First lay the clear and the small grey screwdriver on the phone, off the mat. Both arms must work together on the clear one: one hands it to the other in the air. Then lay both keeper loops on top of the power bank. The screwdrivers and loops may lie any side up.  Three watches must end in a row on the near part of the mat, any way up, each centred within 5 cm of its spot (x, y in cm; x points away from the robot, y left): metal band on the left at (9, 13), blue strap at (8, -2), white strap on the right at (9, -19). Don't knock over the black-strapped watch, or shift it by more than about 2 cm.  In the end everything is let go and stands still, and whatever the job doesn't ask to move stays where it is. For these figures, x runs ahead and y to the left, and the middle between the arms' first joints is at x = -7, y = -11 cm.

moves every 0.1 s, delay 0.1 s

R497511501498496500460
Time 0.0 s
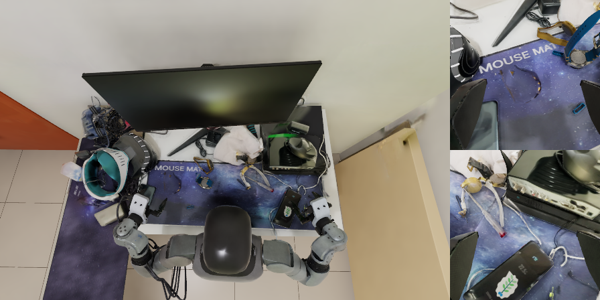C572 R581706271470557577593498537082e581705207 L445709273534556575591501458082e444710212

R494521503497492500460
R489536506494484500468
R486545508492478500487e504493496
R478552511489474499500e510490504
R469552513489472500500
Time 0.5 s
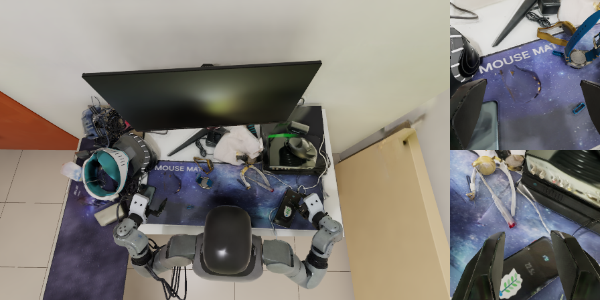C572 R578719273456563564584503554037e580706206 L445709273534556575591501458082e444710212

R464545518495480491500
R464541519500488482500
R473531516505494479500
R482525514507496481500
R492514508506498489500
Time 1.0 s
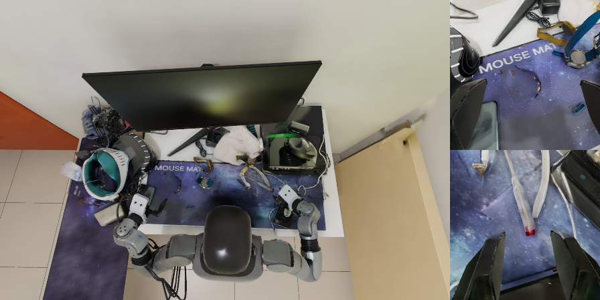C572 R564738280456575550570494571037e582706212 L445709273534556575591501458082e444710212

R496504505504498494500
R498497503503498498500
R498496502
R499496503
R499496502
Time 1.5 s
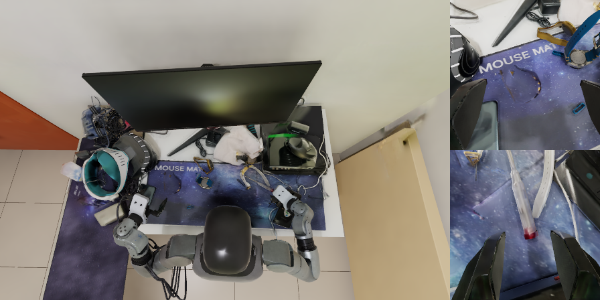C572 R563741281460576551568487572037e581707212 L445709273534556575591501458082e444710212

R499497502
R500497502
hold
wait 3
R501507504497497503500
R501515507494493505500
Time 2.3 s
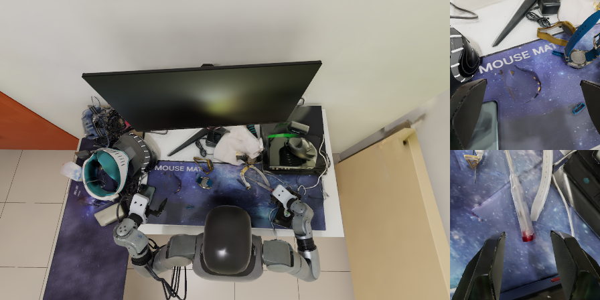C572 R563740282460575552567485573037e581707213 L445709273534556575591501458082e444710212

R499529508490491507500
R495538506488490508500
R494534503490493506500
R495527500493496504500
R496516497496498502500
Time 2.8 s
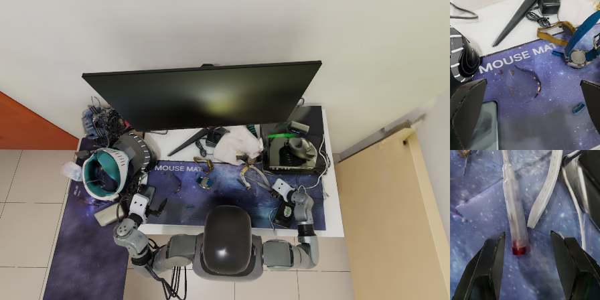C572 R562750286449577540559498581037e582709222 L445709273534556575591501458082e444710212

R498508498
R498503498
R498502499
R498502499
R498502499
hold
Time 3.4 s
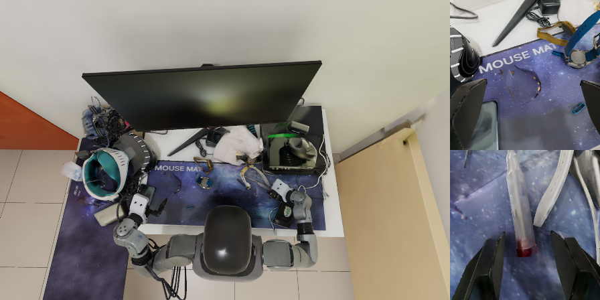C572 R562753286448577537558500581037e582709223 L445709273534556575591501458082e444710212

hold
hold
hold
R500500500500500501463 L500500500500500500462
R500500500500500500463 L500500500500500500462
R500499500500500500478 L500500500500500500476
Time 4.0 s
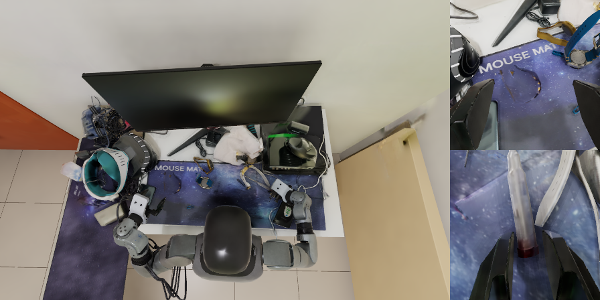C572 R562754285448577537558501581019e581710223 L445709273534556575591501458059e444710212

R500499501500501500485 L500500500500500500495
R500499501500500500485
R500499501500500500485
hold
R499489500501499500490 L515497509502508501500
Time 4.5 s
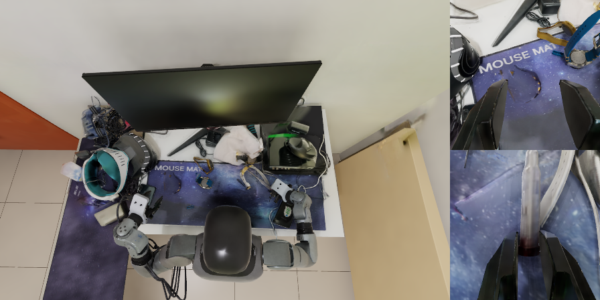C572 R562754286448577537558501581015e582709223 L445709273534556575591501458045e444710213

R497478500502498500490 L529493518504516502500
R482465503509491496490 L546492527510527503500
R468459506516485493490 L555493530514533502500
R456466508521479489490 L562497532515537500500e498504527
R453479509523478487490 L564500532513538499500e496498531
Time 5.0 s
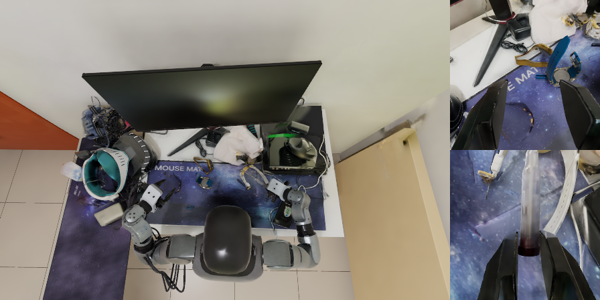C572 R554742287446575539547488587015e583708223 L460706284556547568573511433045e442712223

R453484510523477487490 L566505523502537499500
R453484509523476487490 L566508516494535502500
R461483508519480489490 L558514503484528508500
R468484505516484491490 L552518496478522512500
R483492502508491495490 L546520491475515516500
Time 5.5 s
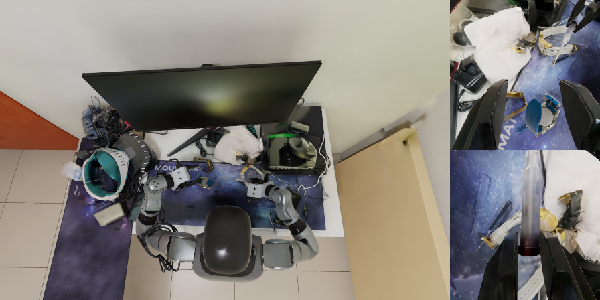C572 R535733291445570545513453587015e582708230 L487707293580550532531511405045e440706243

R493498500503496497490 L542521490475512519500
L542524491477511520500
L543527493478511521500
L540525496483511517500
L534522501489509514500
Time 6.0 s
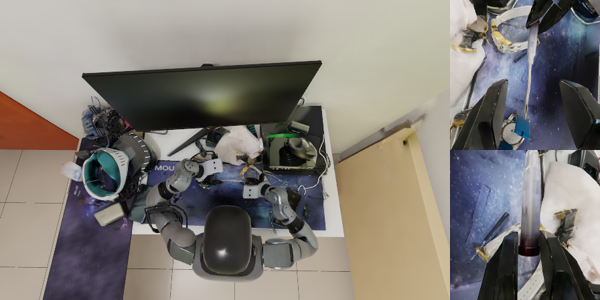C572 R532732291444569545506449586015e582708232 L509713290568573495509485402045e450696267

L518513503495504508500
L507504504499502504500
L501497504
L502494504503500499500
L502493504503500499500
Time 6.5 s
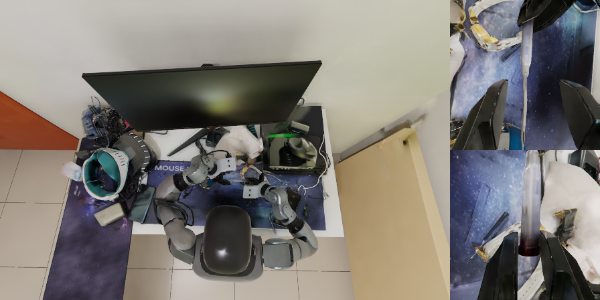C572 R532732291444570546506449586015e582708232 L514720290559579484506475403045e459693273

L502493504503500498500
L502494504503500499500
L502496503
L501497501
hold
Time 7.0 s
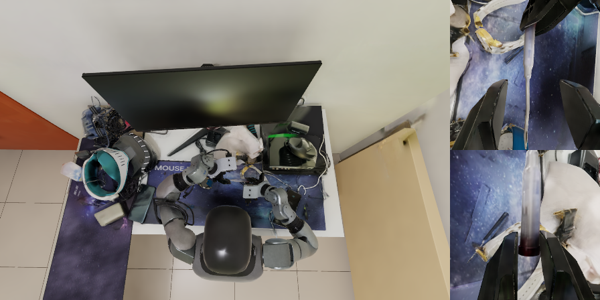C572 R532732291444570546506449586015e582708232 L515718291560579486506478403045e459693273

hold
hold
hold
L508511499500501500500
L516522499500502501500
L520529498
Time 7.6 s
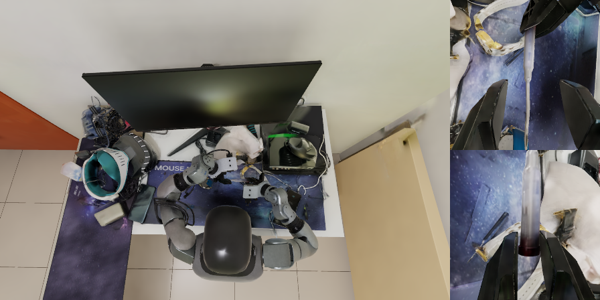C572 R532732291444570546506449586015e582708232 L517719290560579486505478403045e460694273

L519530498500501502500
L513524498
L509517499
L504510500
L502506499
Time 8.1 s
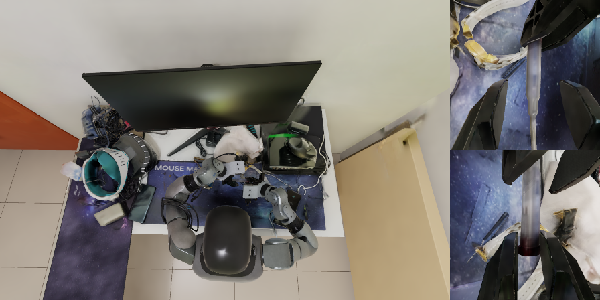C572 R532732291444570546506449586015e582708232 L523729290559579485504479402045e465699273

L500504499
L500503498
L500503498
L500503498
L500502498
hold
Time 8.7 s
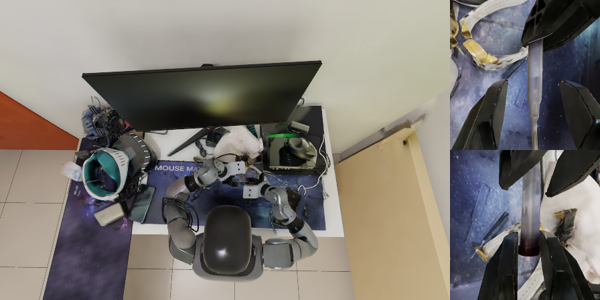C572 R532732291444570546506449586015e582708232 L524730290559579485504478402045e466700273

hold
L500500500500501501460
L500500500500501500460
L500500500500500500470
L501499499500500500488
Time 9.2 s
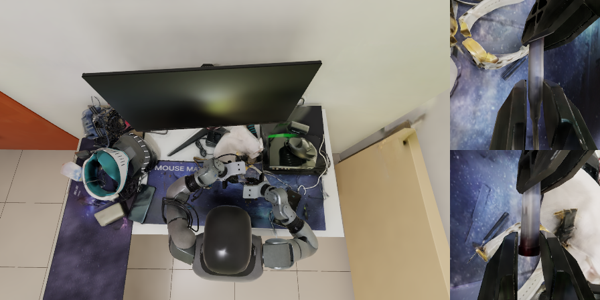C572 R532732291444570545506449586015e582708232 L523730290558580485504479402012e466700273

L501499500500500500488
L501499500500500500488
hold
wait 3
R500499501501500501525
R500499501501500501525
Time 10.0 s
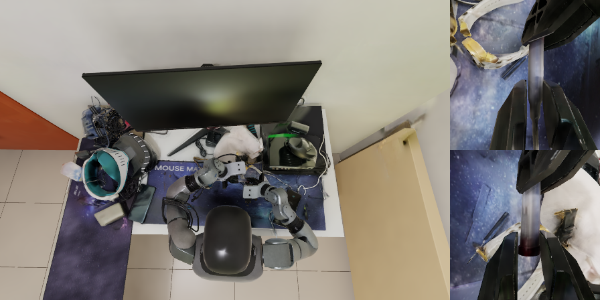C572 R532732291444570546506448586018e582708232 L524730290558580485504478402012e466700273

R500500500500500500520
hold
hold
hold
hold
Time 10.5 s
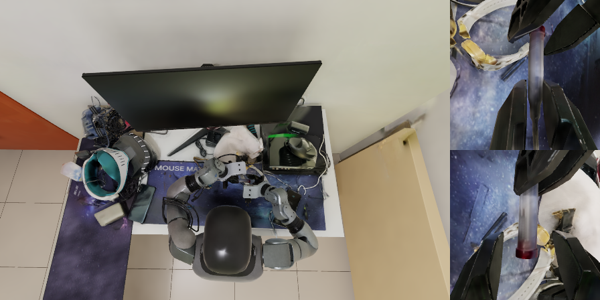C572 R532731292444569546506448585039e582708231 L524730290558580485504478402012e466700273

R510492494
R519483488
R535480489 L488492496501498498490
R545482495 L476483492502495495490
R551497503503499502500 L463474486504495490490
R552509508503500502500 L458467484506496485490
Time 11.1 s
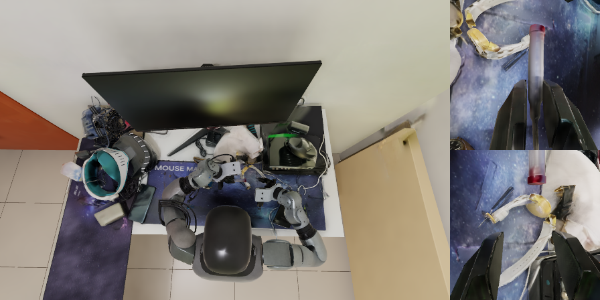C572 R545728288445571545506450586039e586703224 L518727289561578489508480402012e460701269

R546511499 L455466484509498481490
R540507489 L457466484511500478490
R524500490 L457466488514501478490e458501439
R511496498 L456467491516500480490e468499439
R503495501 L453470493518498482490
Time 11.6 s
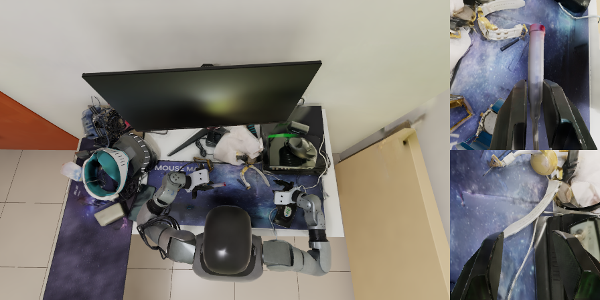C572 R561732286444569546506449586039e587700218 L496717282579561500510487401012e440704248

R502497501 L448472495518495483490
R502497501 L437478496517488489490
R502497500 L429483497514482495490e498496452
R502498500 L423490497508475502490e497487456
L423494497503471506490
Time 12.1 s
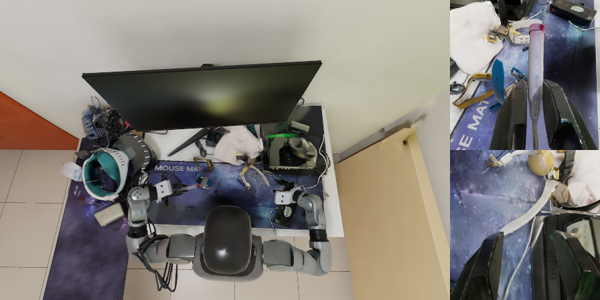C572 R561731286444569546506448585039e588700218 L470709278587544525526504403012e437705224

L426498498498467508490
L427505498492464510490
L429516497487462509490e498478478
L431523498485461508490e497478482
L437537498486464507490
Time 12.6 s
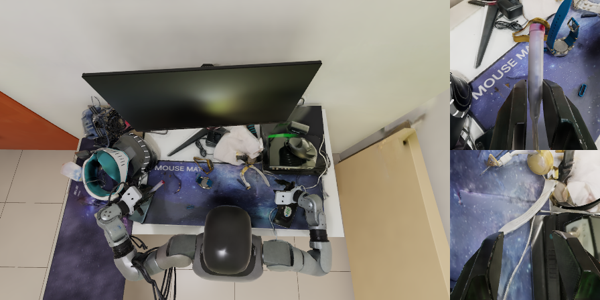C572 R562731286444569546507448585039e588700218 L439711277558556559569504428012e436699213

L443546499488467505490
L454564495488472504490
L464573494489477502490
L478570493491485502490
L487563493493490502490
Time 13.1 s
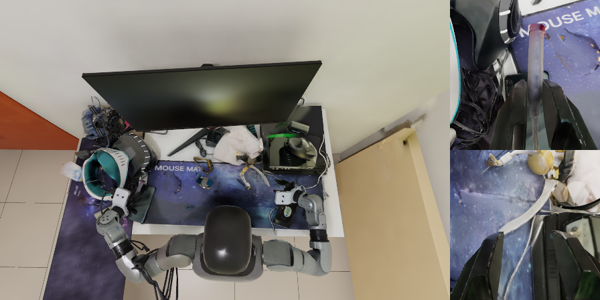C572 R562731286444569546507448585039e588700218 L419732278527566570593500464012e438702212

L494548492494495502490
L496537492495497501490
L497525492496499502490
L498519492497499501490
L499511493497500501490
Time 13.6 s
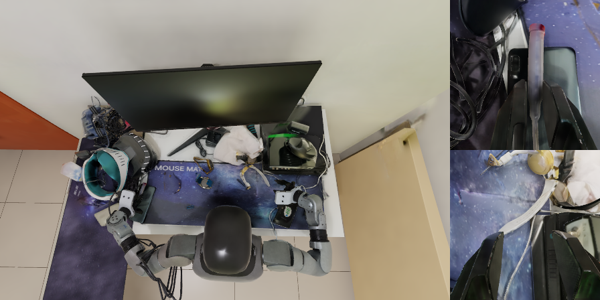C572 R562731286444569546507448585039e588700218 L416749278521568570596499471012e441708215

L499507493497500501490
L499505493497500501490
L499504494497500501490
L500504494497500501490
L500504493497500501490
L500502495
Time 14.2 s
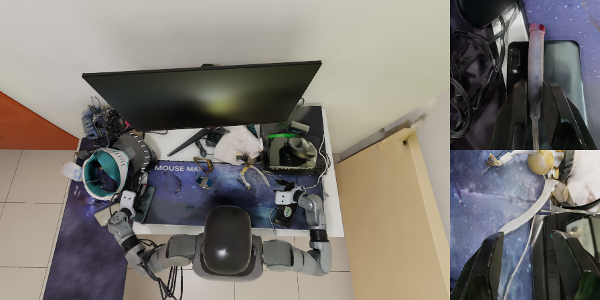C572 R562731286444569546507448585039e588700218 L416750277521569569596500472012e441708215

L500501497
hold
hold
hold
hold
L500500500500500500530
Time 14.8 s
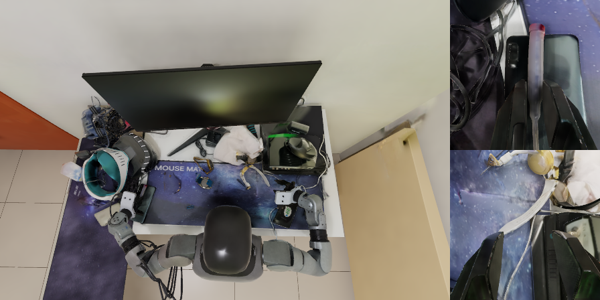C572 R562731286444569546507448585039e588700218 L416751276520570568596500472012e441708214

L500500500500500500530
L500500500500500500523
L500500500500500500505
hold
hold
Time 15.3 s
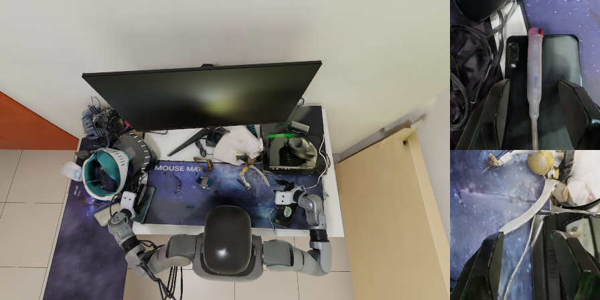C572 R562731286444569546507448585039e588700218 L416751276520570568596500472041e441707214

hold
L500487502
L501473503
L506450508501501499500
L513436513503502498500
L527432520505504497500
L537437523506505495500
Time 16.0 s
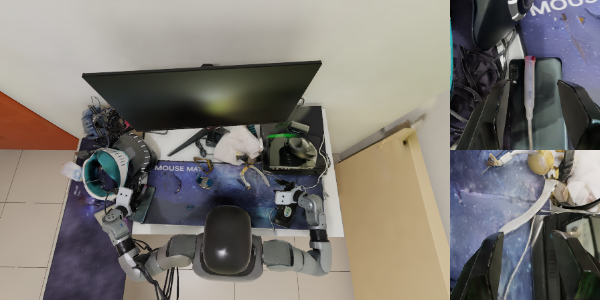C572 R562731286444569546507448585039e588700218 L418735279521571567595501469041e438702213

L549450526507508494500
L556459528509510494500
L563471527509511492500
L566479525509512492500
L569489523507513492500
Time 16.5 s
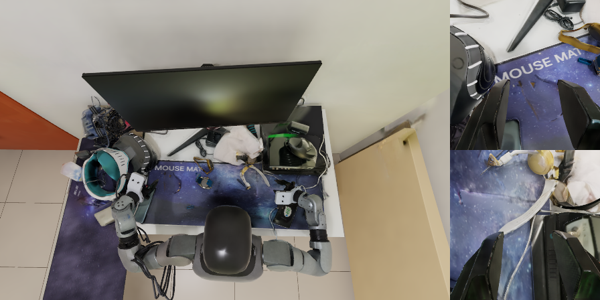C572 R562731286444569546507448585039e588700218 L441715292536559572590499456041e436701220

L571493522507513492500
L572497520505512493500
L573499518504512493500
L573499515503511495500
L573499513501510496500
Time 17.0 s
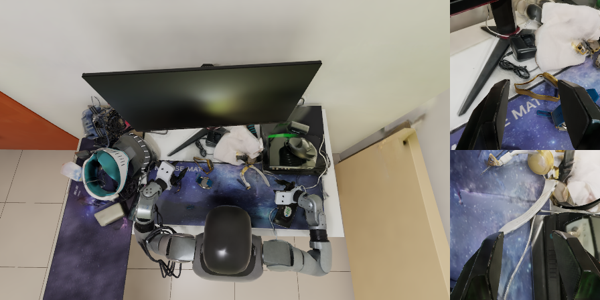C572 R562731286444569546507448585039e588700218 L471709303554544572581497441041e441710237

L568499510500508499500
L563502507498507500500
L555504504497505502500
L551504503496504503500
L548504500495503503500
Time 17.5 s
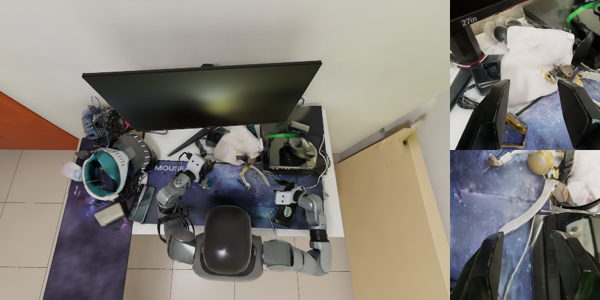C572 R562731286444569546507448585039e588700218 L497708309560542568576496435041e457715256

L547505498495503503500
L544508496494502504500
L543510496493501506500
L544518493490499509500
L543524491488497511500e523491512
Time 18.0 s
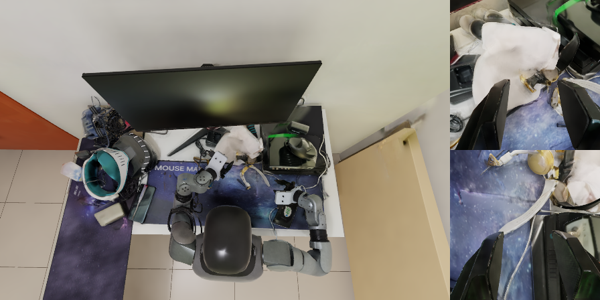C572 R562731286444569546507448585039e588700218 L515712309556552565577495437041e469714263

L540540485485495514500e521495506
L535553481483493517500
L526551481486495514500
L514543486492497511500
L506523494498499506500
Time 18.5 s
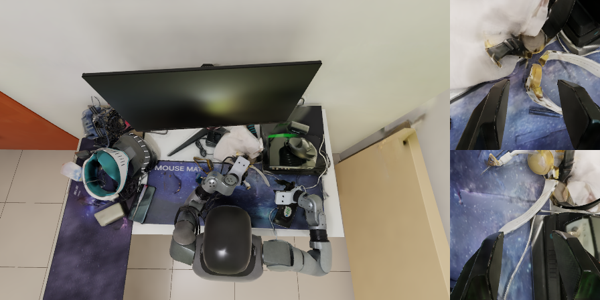C572 R562731286444569546507448585039e588700218 L528732303538575554583497445041e479714264

L508506498
L507496500
L507495500
L507494500
L507494500
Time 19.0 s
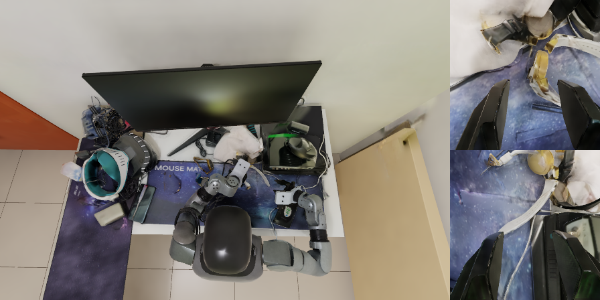C572 R562731286444569546507448585039e588700218 L528737302534578553584500446041e479716262

L505495500
L503497500
L502499500
hold
hold
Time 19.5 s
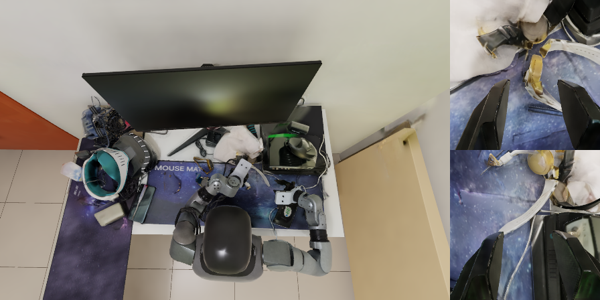C572 R562731286444569546507448585039e588700218 L529735302535577553584500445041e480715262

hold
hold
L504509503
L508517506
L509528510
L509533511
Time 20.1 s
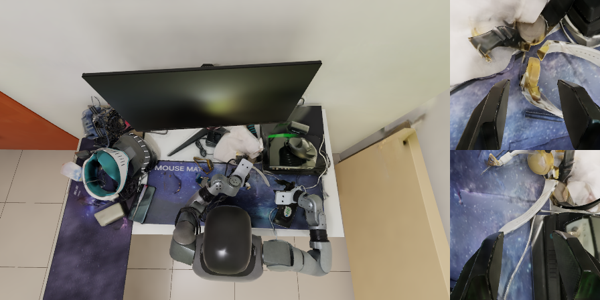C572 R562731286444569546507448585039e588700218 L531739303536577553583499445041e480715262

L506528510
L502521508
L500510505
L499504503
L499501502
